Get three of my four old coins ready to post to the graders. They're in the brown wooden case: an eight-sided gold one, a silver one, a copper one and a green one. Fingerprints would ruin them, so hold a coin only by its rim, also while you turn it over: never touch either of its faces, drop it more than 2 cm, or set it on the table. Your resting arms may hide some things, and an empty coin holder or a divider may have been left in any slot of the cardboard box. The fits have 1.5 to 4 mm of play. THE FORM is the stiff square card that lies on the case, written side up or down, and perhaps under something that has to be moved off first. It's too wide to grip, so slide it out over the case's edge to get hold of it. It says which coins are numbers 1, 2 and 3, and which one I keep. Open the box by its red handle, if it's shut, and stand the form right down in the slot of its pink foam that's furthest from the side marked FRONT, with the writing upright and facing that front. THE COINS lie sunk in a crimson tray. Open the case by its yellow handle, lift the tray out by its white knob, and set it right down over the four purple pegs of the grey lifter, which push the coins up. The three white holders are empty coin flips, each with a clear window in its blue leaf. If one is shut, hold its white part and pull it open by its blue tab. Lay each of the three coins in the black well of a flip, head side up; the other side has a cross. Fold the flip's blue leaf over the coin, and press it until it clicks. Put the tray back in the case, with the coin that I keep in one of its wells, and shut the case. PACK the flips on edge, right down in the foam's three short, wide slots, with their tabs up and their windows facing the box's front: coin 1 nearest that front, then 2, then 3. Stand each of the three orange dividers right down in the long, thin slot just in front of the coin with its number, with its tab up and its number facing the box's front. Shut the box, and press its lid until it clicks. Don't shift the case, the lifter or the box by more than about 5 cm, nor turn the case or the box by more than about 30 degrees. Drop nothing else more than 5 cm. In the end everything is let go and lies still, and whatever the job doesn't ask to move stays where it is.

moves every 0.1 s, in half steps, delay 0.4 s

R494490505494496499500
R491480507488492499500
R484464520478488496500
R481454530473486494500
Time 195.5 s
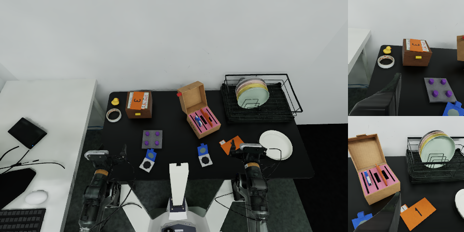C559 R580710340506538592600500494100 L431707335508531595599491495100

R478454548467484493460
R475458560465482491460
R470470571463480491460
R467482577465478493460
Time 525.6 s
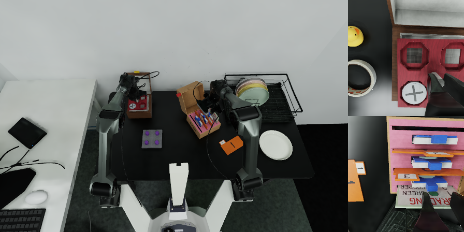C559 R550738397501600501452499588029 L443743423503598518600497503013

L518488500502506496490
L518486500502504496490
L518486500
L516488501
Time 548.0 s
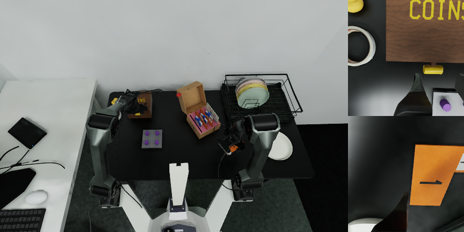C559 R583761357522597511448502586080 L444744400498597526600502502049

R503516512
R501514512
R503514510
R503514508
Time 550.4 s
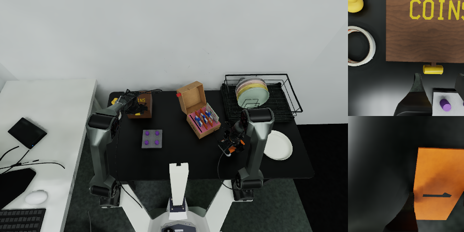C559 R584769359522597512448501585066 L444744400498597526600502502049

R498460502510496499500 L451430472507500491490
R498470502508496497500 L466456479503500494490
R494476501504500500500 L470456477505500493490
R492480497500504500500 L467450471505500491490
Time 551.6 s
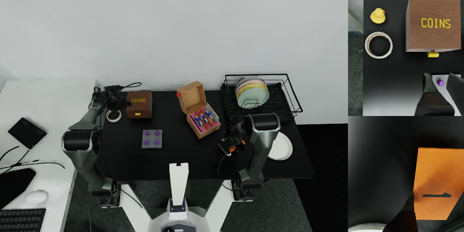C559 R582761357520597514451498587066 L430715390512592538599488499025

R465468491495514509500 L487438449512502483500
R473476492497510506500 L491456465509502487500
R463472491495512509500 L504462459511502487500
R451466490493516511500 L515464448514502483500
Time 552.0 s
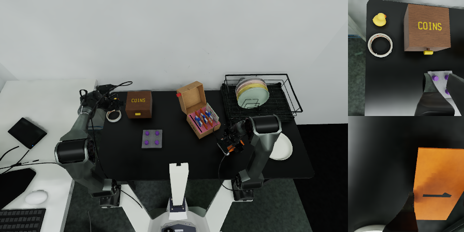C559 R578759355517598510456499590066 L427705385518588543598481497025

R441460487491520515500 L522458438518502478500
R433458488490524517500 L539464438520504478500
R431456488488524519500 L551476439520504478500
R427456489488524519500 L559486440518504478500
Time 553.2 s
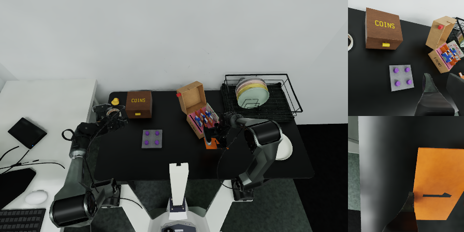C559 R552744352495599490489509599066 L446693358545564562588455483025

R416456504484526520500 L519522514
R416456504484524520500 L512522519
R414456508484526522500 L503518516
R412456508484526522500 L499516508
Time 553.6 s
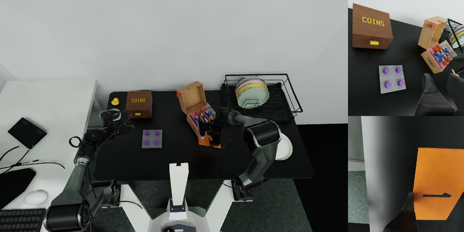C559 R542739354485598487500514599066 L454696356548560564586452481025

R415456510484526522500 L496512504
R413454512486524521500 L496510502
R411452512484524522500 L496510502
R411450512484524522500 L496510504
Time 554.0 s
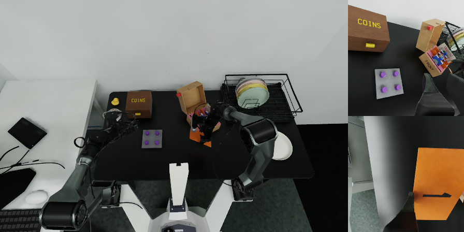C559 R530733357474595482514522597066 L455698358548558566586452481025

R411450512484524522500 L498508502
R411450512484524522500 L498506502
R411450514486524521500
R411448514486524521500
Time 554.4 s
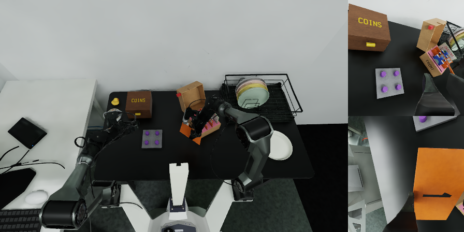C559 R517728360462590480525531592066 L455698358547559566586452481025

R409446514486524521500
R411446514484524522500
R411446512484524522500
R411444512484524524500
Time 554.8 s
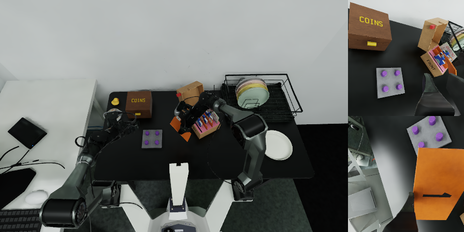C559 R504722364450585480535540584066 L455699359547559566586452482025

R411444512486524523500
R409442514486524523500
R409442516488526523500
R411442516488526523500
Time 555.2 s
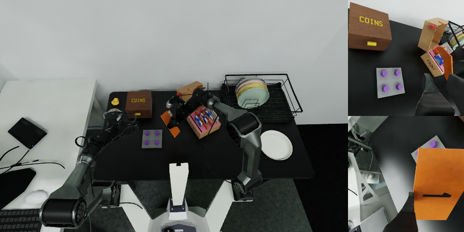C559 R491716368440578482543551575066 L455699359547559566586452482025

R415442516488526523500
R423444511490522521500
R430448508492520519500
R440452505493516517500
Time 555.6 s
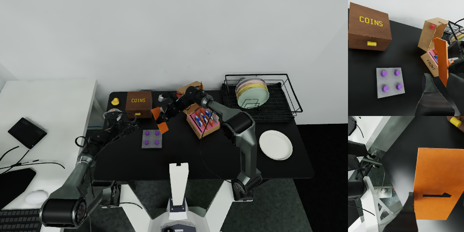C559 R478711371430570485548561563066 L455699359547559566586452482025

R456460504495512514500
R464462501497508512500
R468462499497508512500
R470462499499508512500
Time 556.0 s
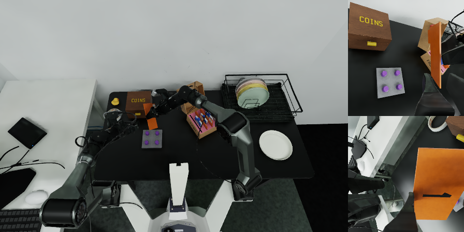C559 R468706374424564490550568553066 L455699359547559566586452482025

R470464497499506510500
R472464499499504510500
R472464499499504510500
R474466498499506510500
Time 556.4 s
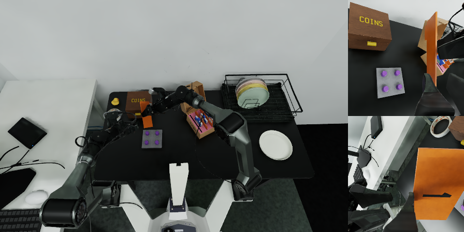C559 R464704375421561493551571548066 L455699359547559566586452482025

R476468496501504510500
R482470496501502508500
R486472495503500508500
R488472495503500508500
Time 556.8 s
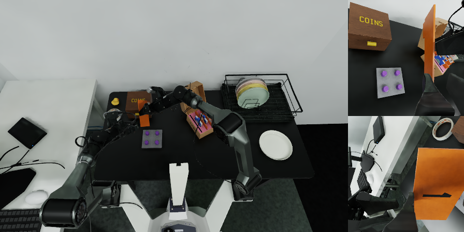C559 R461703375420559494551573545066 L455699359547559566586452482025

R489472495503498508500
R489474493505498506500
R491476495505498506500
R493482495
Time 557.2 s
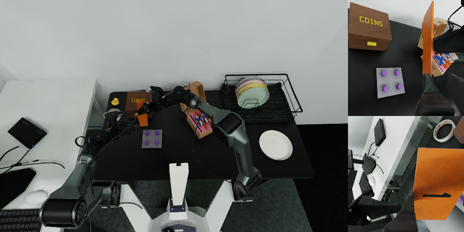C559 R460702376419559495551574544066 L455699359547559566586452482025

R498484498
R500488500
R500494500
R500498500
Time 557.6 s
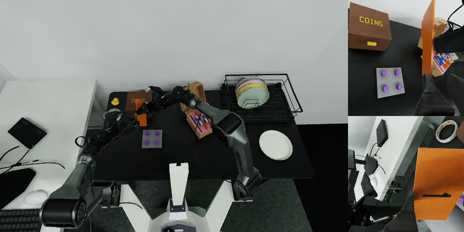C559 R459701375418557494549575544066 L455699359547559566586452482025

hold
hold
L503506506500500502500
L505510514498500504500
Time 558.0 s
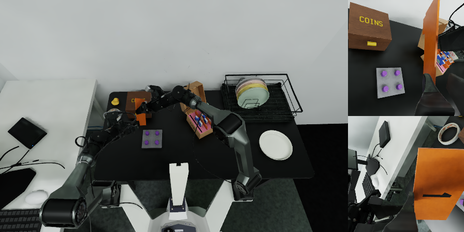C559 R459699375417556495548575545066 L455699359547559566586452482025

L510514517
L512512517
L512506517
L511502515
L511500513
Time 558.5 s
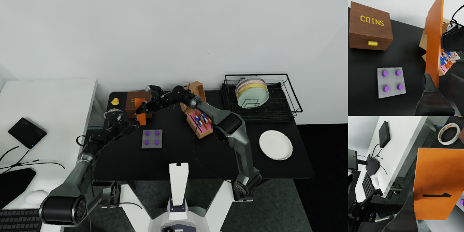C559 R459699375417556495548575545066 L455701360546561565587453483025

L511502513502500502500
L509500511
L507498509
L507496509
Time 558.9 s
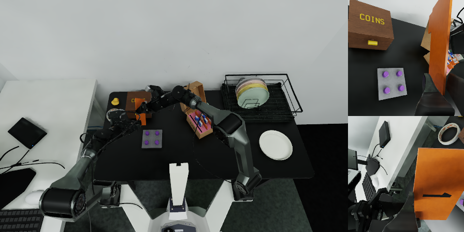C559 R459699375417556495548575545066 L457703362545561565587453483025

L507494507
L507492505
L506492503504502500475
L506492503504502500475
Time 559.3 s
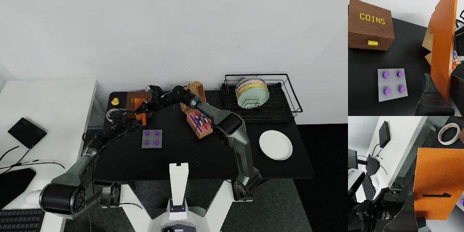C559 R459699375417556495548575545066 L457705363544562565587454484025

L506492503502502500489
L500496502
L498496502
L498496502
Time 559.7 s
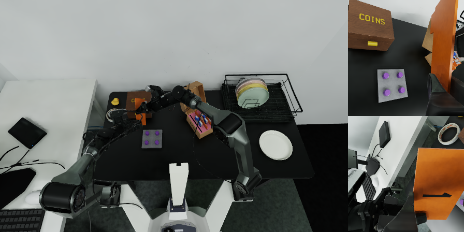C559 R458699375417556496548575546066 L458704363545561565587454482003

hold
hold
hold
hold
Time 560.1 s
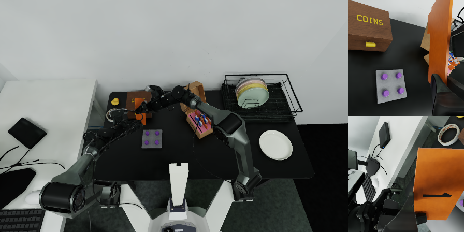C559 R458699375417556496548575545066 L458704363545561565587454482003

R502502500500500498515
R502502500500500498515
R500500500500500500509
R500500500
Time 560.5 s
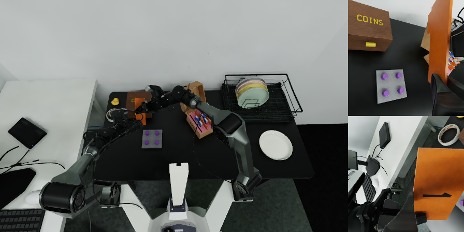C559 R458699375417556496548575545066 L458704363545561565587454482003

hold
hold
hold
hold
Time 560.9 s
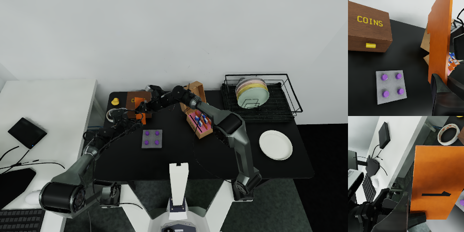C559 R458699375417556496549575545079 L458704364545561565587454482003

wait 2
R516490503 L502492500497496492498
R534480503 L504484502493494485498
R553472487496502500500 L508470503487488473498
R566468476492504501500 L512460503487486465498
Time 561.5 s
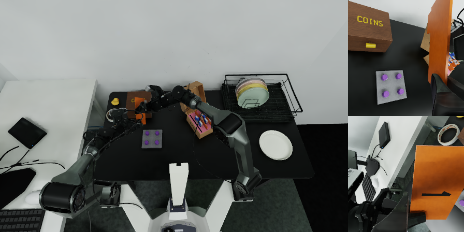C559 R458699375417556496548575546079 L458704364545561565587454482003

R550478477494504503500 L512468501489490473498
R547482466490506505494 L512468499490492475498
R548486453484508505494 L512466501490494475498
R555486443480512506488 L512464501489492473498
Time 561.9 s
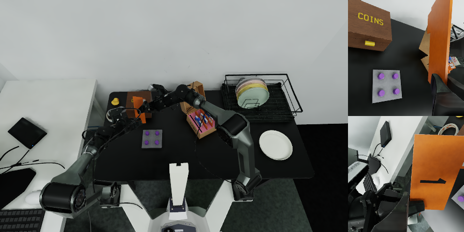C559 R465695373417556495548575545079 L458701365547559565582444492003

R537488464486510505488 L510474499494494480498
R539482468483512508488 L510470499492494479498
R547478464477516510488 L512464501491492473498
R547478466475518510488 L512462501491490473498
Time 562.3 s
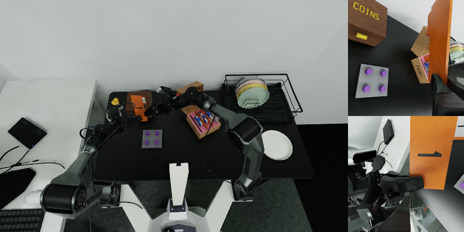C559 R473691364416554494548579538070 L460697365552557564574432500003

R543468470467520513488 L514458501489488469498
R542462476461522516488 L514452503487486463498
R543456484457524518488 L516446503484486457498
R541452488455526518488 L518444502482484455498
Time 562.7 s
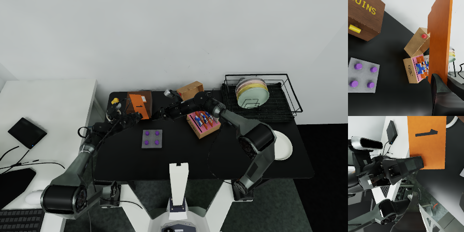C559 R480687358413549495546584527052 L461693365555554564565424508003

R538450497455526518488 L518442502482484455498
R536450499453526518488 L518444502482484455498
R527452512454526520493 L520444500482486455498
R520452522454526520500 L520444500484486455498
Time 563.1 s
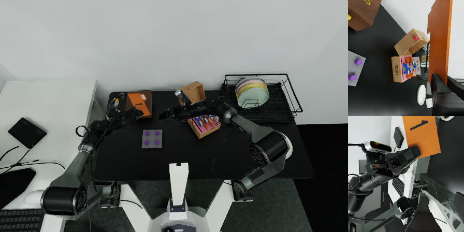C559 R487680354409540497540591505034 L463687366559548564548415521003

R504454546457522518500 L518444500484486457498
R492458563461520516500 L516448501486488461498
R488466565469516513500 L516456499489492469498
R479482560475512508500 L516460497491492473498
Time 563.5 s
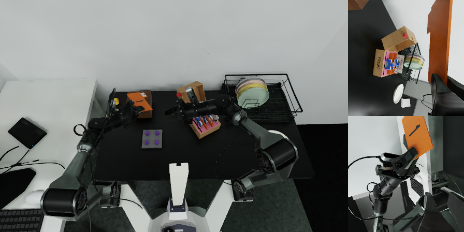C559 R492672355405530503529593478023 L465680367563541566524409534003

R474492551480508506500 L516464497492494477498
R474498545484508505500 L512466499494494478498
R475500538488506505500 L510470499496496480498
R477502532490506503500 L508472499497496484498
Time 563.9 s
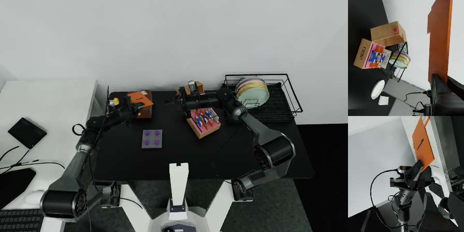C559 R490665364403524508520590461023 L467674368564536568505410543003

R484502524492504503500 L508478499499498490498
R484506518494504501500 L508478497499498490498
R483508514494504501500 L506480497499496492498
R479510514494504501500 L506478499499496490498
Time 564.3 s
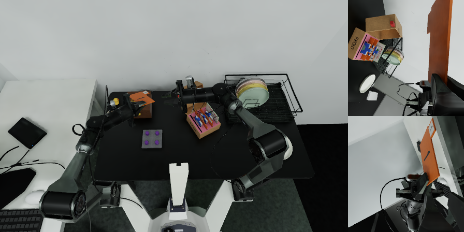C559 R487664370403522509516589456023 L468671368566532568494412547003

R479510514494502501500 L506476499499496488498
R479510514 L506478499499496490498
R483508514 L504478500501498492498
R489508511 L504482500501498494498
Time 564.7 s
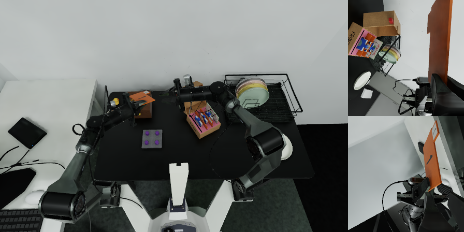C559 R485664371403522509516588456023 L469670368566531569489414549003

R493506511 L504484498
R495508511 L502486498
R495508511 L502486498
R497508510 L504488498
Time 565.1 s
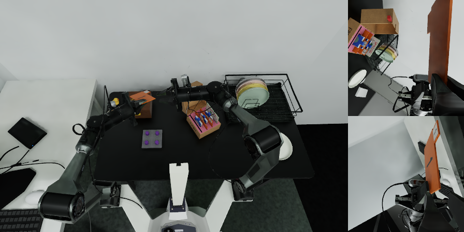C559 R482664371403522509516588455023 L469668368566530569485415551003

R497506508 L504490498
R498502504 L502494500
hold
hold
